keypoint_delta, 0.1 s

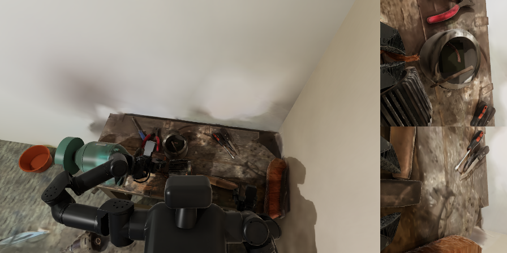R 273 1237 381, 16 69 70, 97 1 -23, 64. L -173 1184 530, 31 81 49, 91 -10 -41, 12. Camera 1297, -1 84 54, 100 1 0

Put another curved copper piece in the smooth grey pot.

R500500500495500501504500499 L522471566506498495529499486
